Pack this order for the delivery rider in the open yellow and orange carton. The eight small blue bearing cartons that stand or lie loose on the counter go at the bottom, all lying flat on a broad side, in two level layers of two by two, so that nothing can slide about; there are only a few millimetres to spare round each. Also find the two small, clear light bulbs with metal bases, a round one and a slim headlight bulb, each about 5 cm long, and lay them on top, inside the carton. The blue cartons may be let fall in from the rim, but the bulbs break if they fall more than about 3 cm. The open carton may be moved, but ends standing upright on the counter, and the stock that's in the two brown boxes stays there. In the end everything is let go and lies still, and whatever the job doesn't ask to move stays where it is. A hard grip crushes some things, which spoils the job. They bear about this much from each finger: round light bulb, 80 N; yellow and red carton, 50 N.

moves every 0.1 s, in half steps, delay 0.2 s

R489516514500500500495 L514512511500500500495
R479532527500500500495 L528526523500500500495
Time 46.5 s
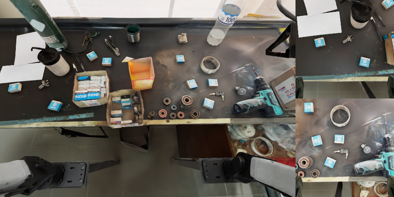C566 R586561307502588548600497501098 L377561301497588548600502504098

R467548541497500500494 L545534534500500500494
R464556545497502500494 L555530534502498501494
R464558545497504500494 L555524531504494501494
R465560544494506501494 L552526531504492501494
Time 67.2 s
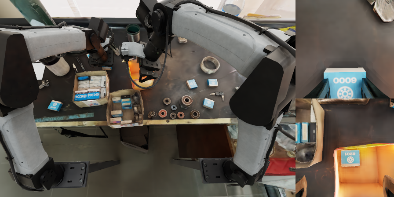C566 R494606322456590499490496599088 L450637354497594534600503500037

R558510495495536496494 L547366518525528492500
R536508503495524496494 L537392522522522492500
R539512503497528495494 L542400511519530492500
R557518497497540495494 L552394499516542493500
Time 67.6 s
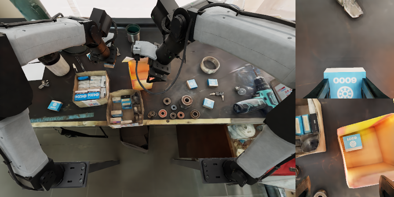C566 R502605320455589506506496600080 L455628352500594535600503491037

R570516492497550495494 L565378496518554491500
R573512495498556496494 L574366498523560488500
R569516494498558496494 L575368496523562488500
R569524494495558496494 L573378489522562489500
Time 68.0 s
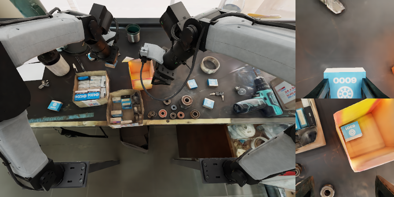C566 R507606317456589512521497598071 L458624349505595532597502478037

R569528494494560495495 L575388486520562488500
R569526494494560495500 L575392483520562488500
R566526494495560493500 L577394480520564488500
R567524497497560495500 L579396479521564486500
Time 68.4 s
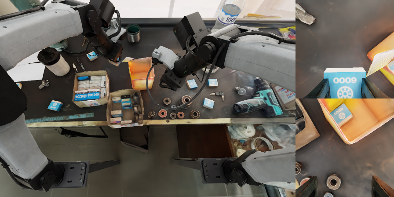C566 R516607314460589524546497589062 L467616346516594529588500453037

R567524497497562495500 L580404477520564485500
R569524497497562495500 L581412473520562485500
R569524497498562496500 L582422471520562485500
R569524497498562496500 L583434467517562485500
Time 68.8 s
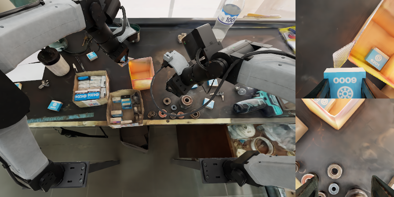C566 R525610310468589533570499571062 L477610341526594522569498428037

R569524497497562495500 L584446465516564487500
R569522497498562493500 L584458465514564486500
R572522496499562494500 L584478465512560489500
R572522496501562496500 L583494467509556489500
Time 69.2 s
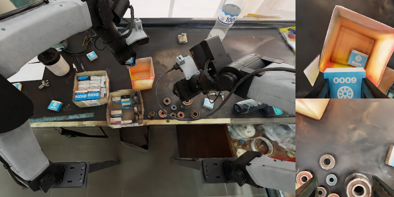C566 R533613307478589539587500550062 L487606335534593515546498411037

R573522495501562496500 L574504475508550491500
R575524493499562494500 L566502481507544488500
R576524492499562494500 L553498491507530488500
R577522490499562494500 L547494496509520489500
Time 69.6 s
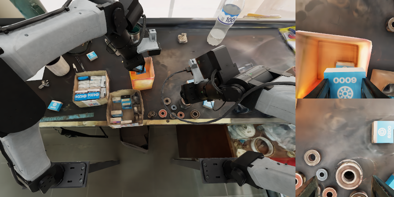C566 R542615304489590543597500524062 L496610329537593506523497403037

R580524487501560493500 L540482501510514488500
R581524485499560492500 L533478501507510488500
R564520490498544490500 L526478500506510489500
R562518490498540490500 L523478500506508489500
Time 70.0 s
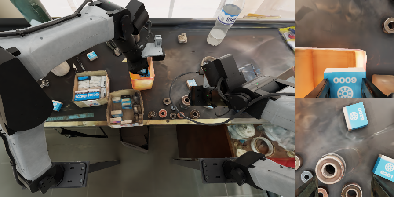C566 R551618302500589545600502497062 L500613328538592504516498401037

R560516489498536493500 L523478500506508489500
R560518486496536492500 L523478500506508489500
R553516489496530492500 L520482498503508493500
R547516489498524490500 L516482500502506494500
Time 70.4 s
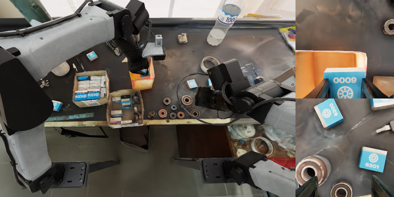C566 R557620300508589544598502478062 L501613328540592505515499401037

R543514488496522489500 L510484503504502495500
R540512491496520489500 L505488504
R536512493496516489500 L500494503
R537512492495516491500 L500494503
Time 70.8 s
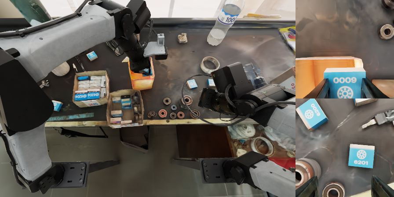C566 R561621299512590543595502470062 L503611328542591504512499401037

R537512492495514491500 L500494503
R535510492496514492500 L500496503
R529510493495510491500 L499496502
R524510496496508489500 L500496500
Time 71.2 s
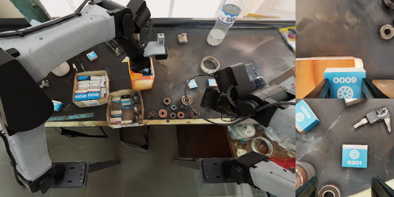C566 R564621298514590542593502464062 L503611328542590504512499401037

R521510496496506489500
R522510495495506491500
R521508496495506491500
R518508497496504492500
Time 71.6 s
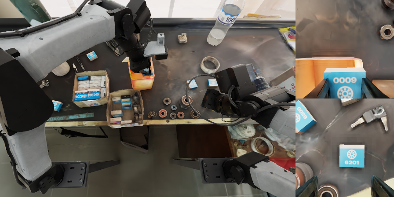C566 R565622298515589542592502462062 L503611328542590504512499401037

R511508499495504493500
R507506498
R503502500
R500496503
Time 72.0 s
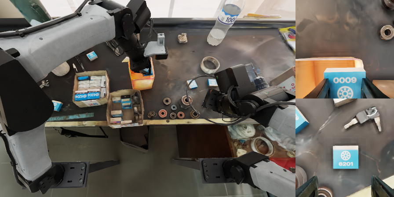C566 R567623297519590540592498460062 L503611328543590505512499401037

R499496504
R497496503
R497496503
R497496503
R496496505
R496496505
R497496503
R496496505
R496496505
R497496503
R497496503
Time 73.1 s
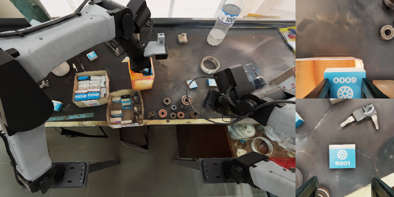C566 R568623297520590539591497459062 L503611328542590505512500401037

hold
hold
hold
hold
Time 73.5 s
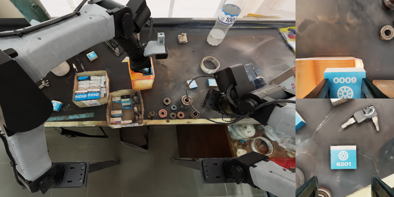C566 R568623297520590539591497459062 L503610328543590505512500401037

R504520508501498498500 L497508500
R505536517 L497512500
R508542512 L496512502
R515552494493496497500 L496512502
R515552491493496497500 L496512502
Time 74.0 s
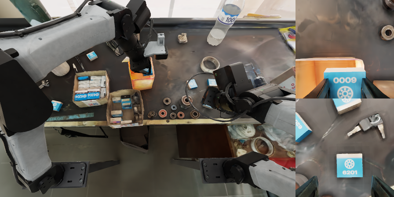C566 R567623302519588543591500459062 L503611328543590505512500401037

R512550489491496498500 L493514502
R510546488491496498500 L493514502
R508542486491496498500 L495512503
R508536483491496498500 L495510503497498500500
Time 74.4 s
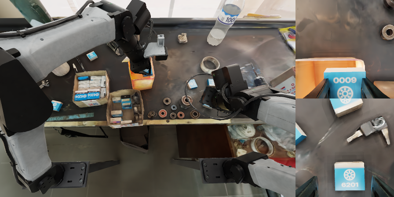C566 R568628304520588543591500458062 L503612328543590505512500401037

R508536483491496498500 L493510502
R508536483494496498500 L493512502
R508538483493496499500 L492512504
R509536482491496498500 L492512504
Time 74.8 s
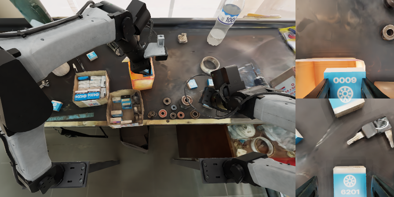C566 R569630305520588543591500459062 L503612328543590505512500401037

R508530481491496498500 L496510502
R506524479493496499500 L496510502
R505522481494496498500 L496508502
R505522481494498498500 L496508502
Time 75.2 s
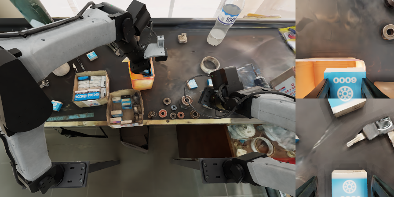C566 R569633306520588542591499459062 L503613328543590505512500401037

R505522478494498498500 L496508502
R504516483494498498500 L496508502
R502508491 L497508500
R500504497 L497508500
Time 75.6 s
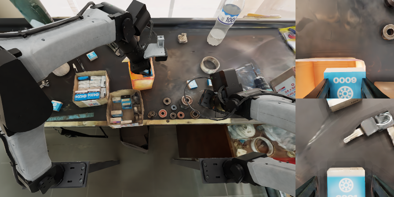C566 R570634304520589541591498459062 L503613328543590505512500401037

R500504497 L497506503
L499504502
L502504501
L503504500
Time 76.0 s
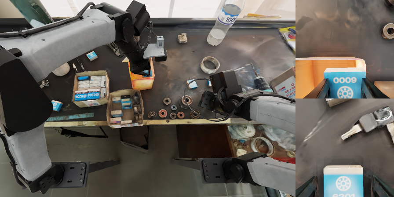C566 R570635303520589540592497460062 L503613328542590505513500401037

L503504500
L503504500
L502504501
L502504501
L502504501
L502504501
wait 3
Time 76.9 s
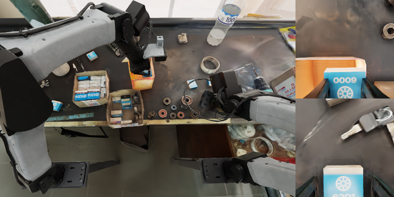C566 R570635303520589540592497460062 L503613328543590505513499401037

hold
hold
R500500500502500501492 L502496501503500500540
R500500500502500501492 L502496501503500500540
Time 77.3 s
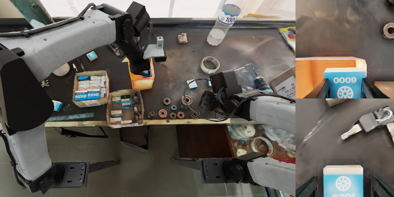C566 R570635303520589540592497460062 L503614328542590504513499401037

R500498500499500502484 L500498500503500500540
R499496502500500500484 L498498499500500500523
R500496503500500500484 L498498496500500500512
R500496503500500500484 L498498496
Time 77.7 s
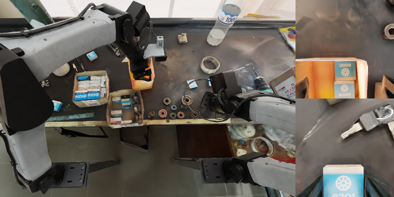C566 R570636303520589540592498460044 L503614329543590505513500401091

R500496503500500500484 L498500496
R500496503500500500484
R500496503500500500492
R500496503500500500492 L498500496
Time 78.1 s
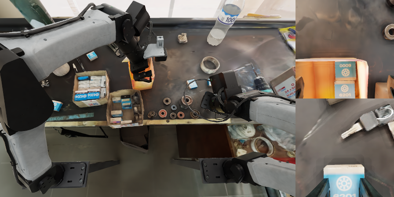C566 R570636303520589540592498460034 L503614329543590505513500401098

R500496503502500501492
R499496504 L500496500
R499496504 L500494500
R499496504 L500494500
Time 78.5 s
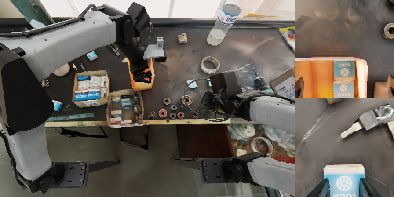C566 R570636303520590540592498460034 L503615328543590505513499401098

R499496504 L500494500
R499496504 L500494500
R499496504 L500494500
R499496504 L500494500
R500496503 L500494500
R500496503 L500494500
R500498503 L502494501
L500498500
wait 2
R499498502501500498507 L487482507500500500495
L476462514500500500495
L455448528503490500494
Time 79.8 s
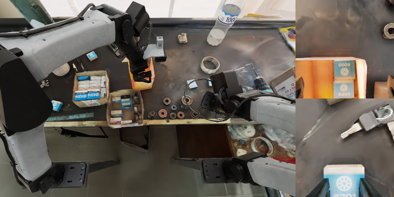C566 R570636303519590540592498460034 L503614328543590505513499401097

L443438549508480496494
L453452539505482497494
L453464536504474498494
L451474535503464500494
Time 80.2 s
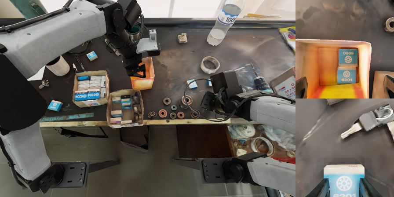C566 R570636303519590540592498460034 L495609331542591506519498402088

L440482536503454500494
L432494537502448501494
L430508533497446503494
L434516531495444503494
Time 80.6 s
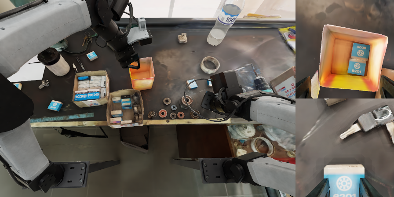C566 R570636303520589540592497460034 L489604336542589516535500406080

L435518530493444505494
L435516530495442503494
R488480506 L435516530497442503494
R476460511 L435516530497442503494
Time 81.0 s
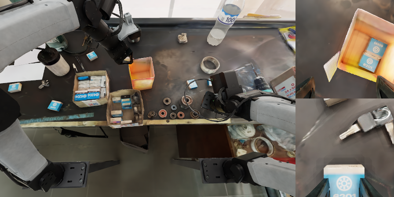C566 R570636303520589540592497460034 L481605340538589524555499417072

R461442517 L439516525496446505495
R454436522 L444516525496452505500
R454440519502502501500 L450516521499456504500
R450446521500498503500 L452514521499458504500
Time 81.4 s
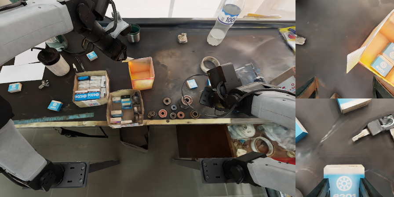C566 R565628305520589540592497462034 L472607345529590533577498436064

R445456520499494502500 L451514520499460504500
R440462521496492499500 L451514520499460504500
R460484511494494498500 L459512516499468504500
R457488515495492496500 L459512516499468504500
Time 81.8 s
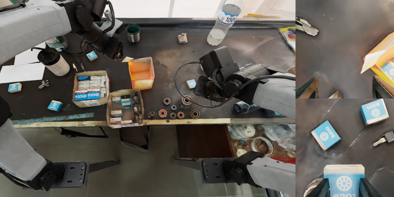C566 R556617310516589543594500465034 L467608348523590538587498452063

R450488514494490495500 L458514517501466506500
R434482521493484497500 L454518519501462506500
R455492515494490498500 L460518514498470506500
R452498515495488496500 L457518515498470506500
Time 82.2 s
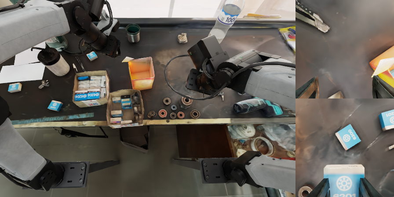C566 R548612313514589544595500470034 L463609349519590540593497463063

R443502513491484495500 L455520518498468506500
R427498521492480494500 L451524520498464506500
R450502514494486495500 L461524517498470506500
R447506514494484495500 L459528519498470506500
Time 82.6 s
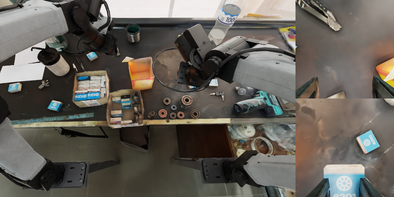C566 R536607317510588546598500478034 L459609351512590543597497477063

R443508516492482494500 L457530522497466507500
R424508524492476494500 L451534522495462506500
R447516511491482495500 L458534520495470506500
R447516511491482495500 L458536523495470506500
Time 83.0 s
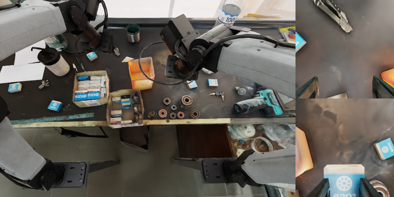C566 R526604322507588547599500486034 L455609352507589545600497491063

R439516515489480494500 L456536526495468506500
R418514522491474495500 L453536529495462506500
R441522509491480495500 L460532524497470507500
R444522509491480495500 L458532523497470507500
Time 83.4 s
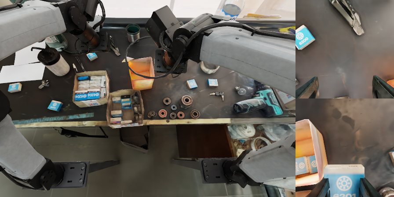C566 R516602326503588548600500494034 L450611354501590544600496504063

R438520514489480494500 L454532525497468507500
R420518523491476495500 L448534530495462506500
R440524511491480495500 L456534523494470508500
R443530511491480495500 L453534526497466507500
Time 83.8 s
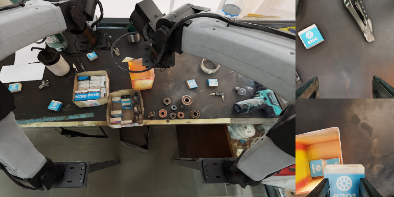C566 R506601330499588548600499502034 L446612356495590544598496518063

R438528514489482494500 L447536527497464507500
R434530519491482495500 L445538527497462507500
R441544516491482495500 L440544526494460508500
R453550514489484494500 L445544527494462508500
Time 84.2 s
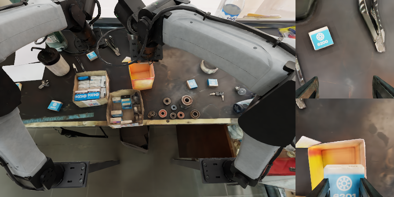C566 R495600335496588548600499510034 L441614359489590543595496532063

R463552511491486492500 L450542527497466507500
R475552506491490492500 L453542524497470507500
R483550499489490494500 L458540520497474507500
R490548497489492494500 L462540518495478509500
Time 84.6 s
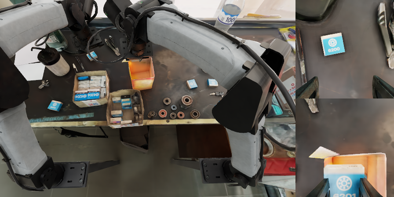C566 R488602339493588548599499515034 L435617362483590539588496547063

R493546497491494495500 L465540515495480509500
R495542496491494495500 L469540513495484509500
R497540495491494495500 L469542513495488509500
R497540495491494495500 L469542513494490508500
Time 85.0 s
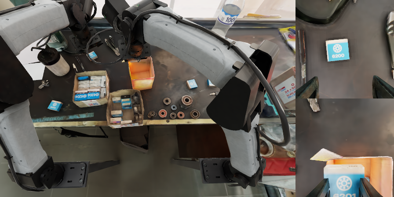C566 R487604339493588547599499516034 L433619363480590538584496554063

R497540495491496495500 L472540513495492509500
R497540495491496495500 L474536513495494509500
R498534496493496497500 L478532511495494509500
R498520496 L481530511495494509500
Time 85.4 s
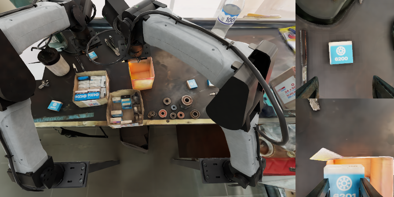C566 R486605339493588547598498517034 L431621364479591537582496557063

R500506497 L481530511497494507500
R501504498 L480528509497494507500
R503504500 L481528508495496509500
R503504500 L482526506497496507500
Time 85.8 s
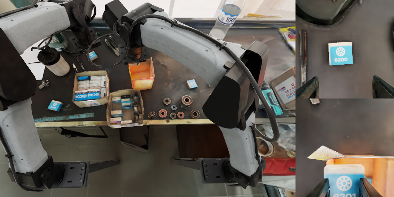C566 R486608339493590544598498519034 L431621364478590537582496557063

R503504500 L488514503498498506500
R503504500 L493502502
R503504500 L497498503
R503504500
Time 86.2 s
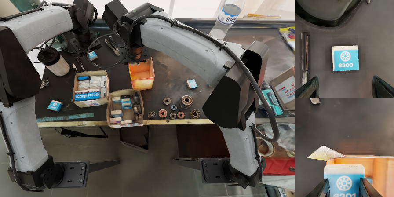C566 R486608339493590544598498519034 L429625365475590534581500559063

R503504500
R503504500
hold
hold
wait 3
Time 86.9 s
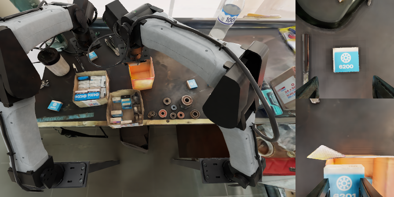C566 R486609339494590544598498519034 L428625365474590535581500559063

R500508497 L497522507500498500500
R500512497 L493538515
R501510496 L491540511
R501504498 L491536508497498500500
R500502497 L494526511
R500498497 L496522512
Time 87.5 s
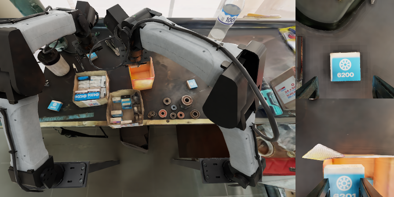C566 R486612338494590543598497519034 L427630367474590534580501560063

R500494497 L497520510500498500500
R498490499 L497516507
R498488499 L499508507
R497486497 L498508506
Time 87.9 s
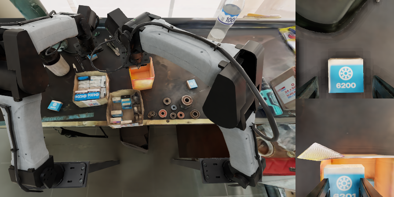C566 R486614338495590543598497519034 L426634368473590534580501560063

R497486497 L498510509
R497488497 L497512507
R497484497 L498512506
R496482499 L499506504
